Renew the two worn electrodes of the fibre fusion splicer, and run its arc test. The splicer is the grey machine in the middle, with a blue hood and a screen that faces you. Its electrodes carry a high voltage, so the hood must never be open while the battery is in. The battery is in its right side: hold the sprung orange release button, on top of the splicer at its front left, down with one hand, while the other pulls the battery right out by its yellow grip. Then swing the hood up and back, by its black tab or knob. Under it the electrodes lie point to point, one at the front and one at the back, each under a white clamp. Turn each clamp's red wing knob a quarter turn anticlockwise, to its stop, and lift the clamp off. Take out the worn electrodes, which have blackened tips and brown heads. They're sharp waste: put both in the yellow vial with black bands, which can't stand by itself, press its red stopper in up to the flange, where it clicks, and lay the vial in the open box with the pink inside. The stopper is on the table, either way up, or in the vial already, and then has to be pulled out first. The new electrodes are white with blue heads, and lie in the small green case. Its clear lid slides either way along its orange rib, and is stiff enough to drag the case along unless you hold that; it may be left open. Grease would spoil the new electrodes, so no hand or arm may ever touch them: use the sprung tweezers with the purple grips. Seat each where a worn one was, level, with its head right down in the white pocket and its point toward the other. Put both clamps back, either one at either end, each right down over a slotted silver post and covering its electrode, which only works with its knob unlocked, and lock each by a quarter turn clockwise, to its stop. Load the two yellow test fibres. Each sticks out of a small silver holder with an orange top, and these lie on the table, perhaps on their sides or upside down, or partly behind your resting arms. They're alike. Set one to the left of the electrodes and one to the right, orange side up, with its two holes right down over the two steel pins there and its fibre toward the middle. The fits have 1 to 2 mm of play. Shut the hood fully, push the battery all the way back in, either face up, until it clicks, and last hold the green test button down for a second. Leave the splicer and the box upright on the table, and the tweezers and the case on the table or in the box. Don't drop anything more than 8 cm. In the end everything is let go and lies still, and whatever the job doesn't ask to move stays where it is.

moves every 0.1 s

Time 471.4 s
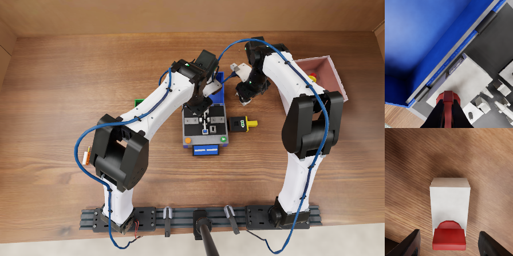C572 R552688342499600499585501553050 L503674326511599510560501420007

L501500498499571499494
L501501498499563499494
L501501499500544498494
L501501499500527498494
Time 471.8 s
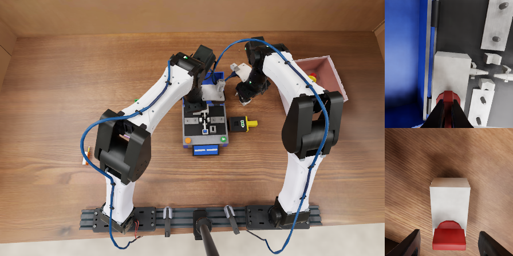C572 R552688342499600499585501553050 L503674327514599502509500400007

L500501499500515498494
L500501499499508498494
L500501499499505498494
L500501499498504498494
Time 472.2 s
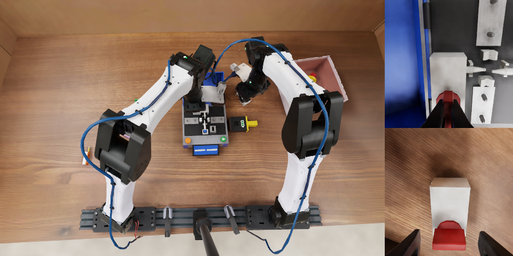C572 R552688342499600499585501553050 L503674327514599501502501400007

L500501499498503498494
R500500500501500500463 L500501500499503498525
R500500500501500500463 L500501500499502498525
R500499500500500500483 L500499500499502498516
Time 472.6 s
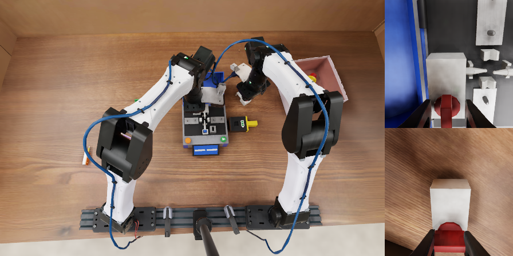C572 R552688343499600499585501553025 L503676327514599500500500400030

R500498499500500500489 L500494500
R500498500500500500489 L500494500
R500498500500500500489 L501494500
R500493503502500500490 L501491500
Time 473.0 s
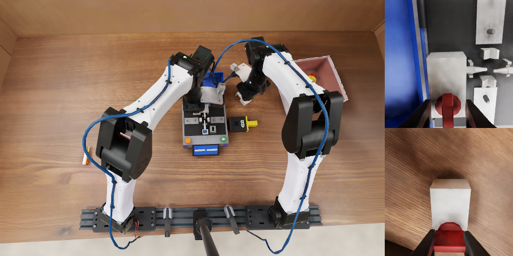C572 R552688343499600499585501553025 L503676327515599499499499400030

R499487506504500501490 L501487500502499498500
R499482508505500501490 L503483500503500497500
R498477510507500501490 L503480500503500497500
R499473510507500501490 L502476500503500497500
R499470509506500501490 L503473501504500497500
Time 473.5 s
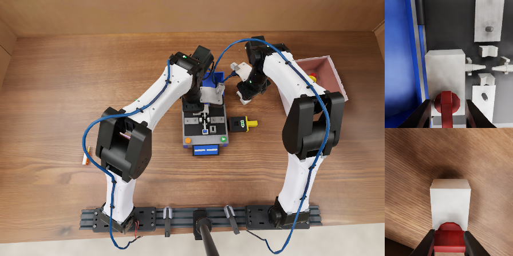C572 R552687343499600500585501553025 L502675326514599498499498400030

R499464509506500501490 L504464503504500496500
R499458510506500501490 L504457503505500496500
R514443506507497501490 L485452495506492495500
R528430502507494501490 L465451484505485495500
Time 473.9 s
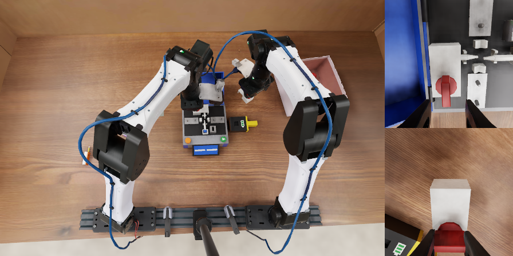C572 R553678341499600497584502554025 L500668325515599499502499400030

R522423492508484501490 L443463471504475494500
R514422486508475502490 L434480466504469494500
R483441475507467501490 L432498462502466495500
R459459471506463501490 L433506461500465495500
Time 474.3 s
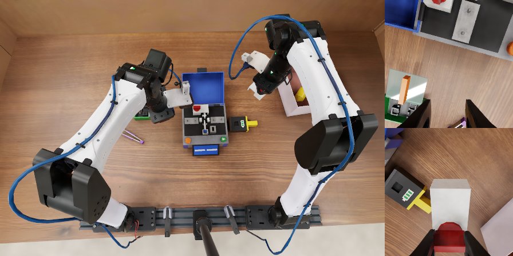C572 R554658334499600501570500571025 L476663315517598508532502405030

R441477463503462500490 L434507461501464495500
R438489456500462499490 L434506463503464494500
R442496456499464499490 L433506468504464494500
R444497457500465499490 L432508472504465495500
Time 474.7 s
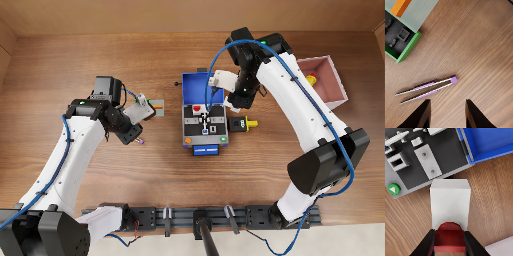C572 R532655319499600500535501594025 L450667303516597517568502426030

R450508462501467499490 L431510479503467495500
R454519466501468499490 L431510483503469496500
R473528479501476499490 L432510481504472496500
R487532489501483499490 L434509475505475497500
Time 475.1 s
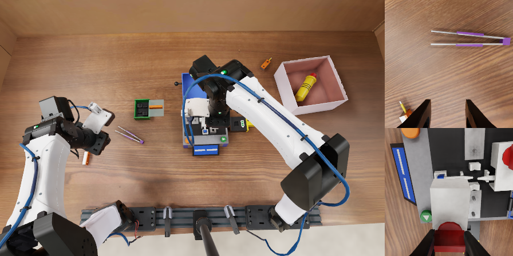C572 R516664309500600499504501600025 L424672295511597524592499460030

R499519497501490500490 L442510462506476498500
R503505500501495500490 L450510453506476499500
R501497502502497501490 L464513456506480499500
R501496503 L472516466506484500500
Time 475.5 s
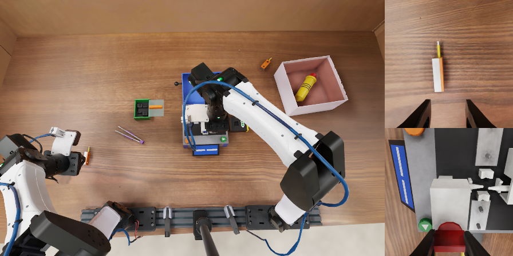C572 R516668308501600498499502600025 L405677280504596529600499491030

R501495503 L488518484505492500500
R501494503 L499518498503498500500
R501494503 L505511504
R501496503 L507507502
